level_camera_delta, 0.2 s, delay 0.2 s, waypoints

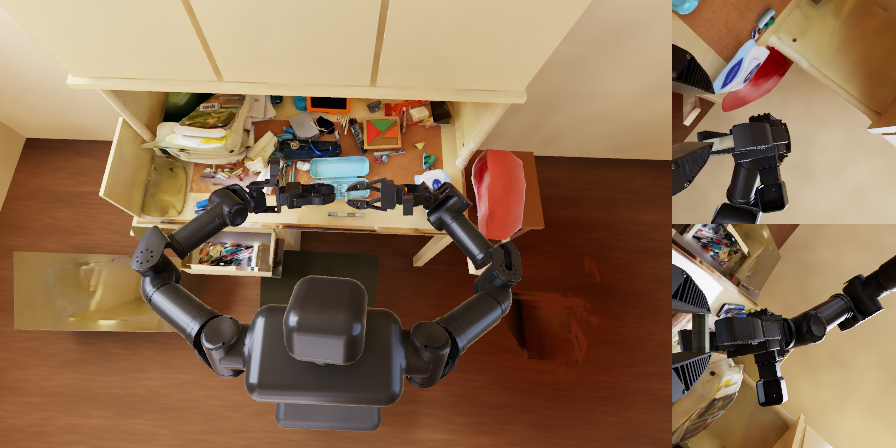R 43 1007 414, -100 9 0, -5 -64 77, 32. L -11 1022 428, 100 5 7, 8 -61 -79, 41. Camera 1231, 0 95 30, 100 0 0

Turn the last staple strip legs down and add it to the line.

R500500500500500500490 L517487481475508485501
